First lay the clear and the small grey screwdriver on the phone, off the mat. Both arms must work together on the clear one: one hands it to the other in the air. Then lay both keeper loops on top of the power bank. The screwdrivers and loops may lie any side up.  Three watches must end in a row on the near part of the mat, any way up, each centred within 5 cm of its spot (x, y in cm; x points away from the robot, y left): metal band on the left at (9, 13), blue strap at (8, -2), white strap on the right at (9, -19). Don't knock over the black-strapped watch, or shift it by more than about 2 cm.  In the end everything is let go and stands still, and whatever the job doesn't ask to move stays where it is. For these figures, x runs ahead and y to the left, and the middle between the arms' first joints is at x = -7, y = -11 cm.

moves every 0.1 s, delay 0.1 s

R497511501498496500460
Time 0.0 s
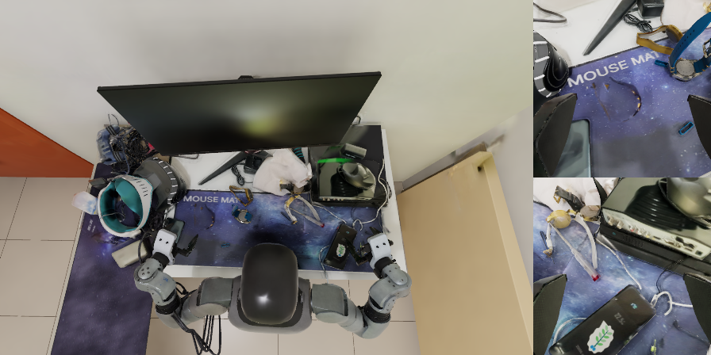C572 R581706271470557577593498537082e581705207 L445709273534556575591501458082e444710212

R494521503497492500460
R489536506494484500468
R486545508492478500487e504493496
R478552511489474499500e510490504
R469552513489472500500
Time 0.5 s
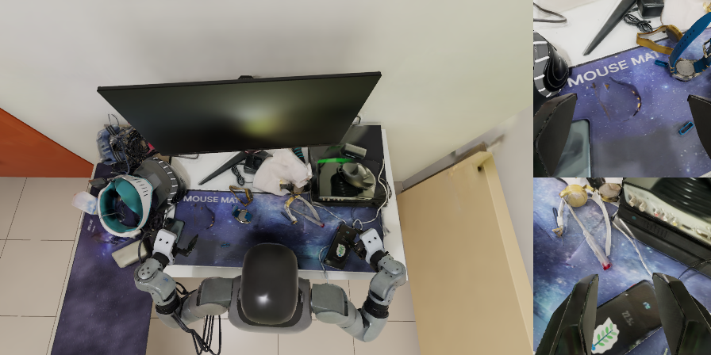C572 R578719273456563564584503554037e580706206 L445709273534556575591501458082e444710212

R464545518495480491500
R464541519500488482500
R473531516505494479500
R482525514507496481500
R492514508506498489500
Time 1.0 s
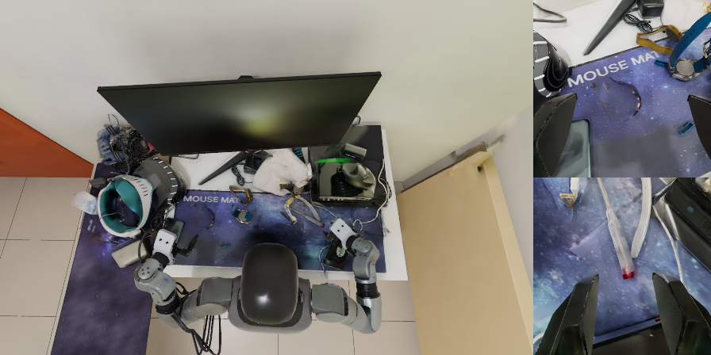C572 R564738280456575550570494571037e582706212 L445709273534556575591501458082e444710212

R496504505504498494500
R498497503503498498500
R498496502
R499496503
R499496502
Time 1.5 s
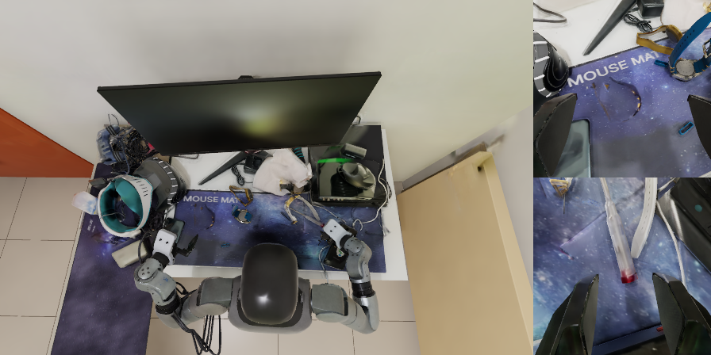C572 R563741281460576551568487572037e581707212 L445709273534556575591501458082e444710212

R499497502
R500497502
hold
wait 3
R501507504497497503500
R501515507494493505500
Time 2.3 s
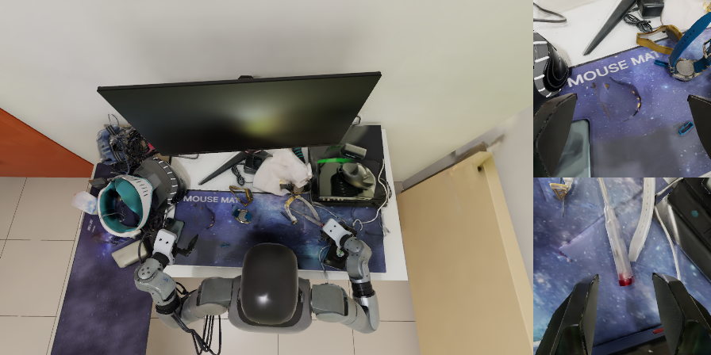C572 R563740282460575552567485573037e581707213 L445709273534556575591501458082e444710212

R499529508490491507500
R495538506488490508500
R494534503490493506500
R495527500493496504500
R496516497496498502500
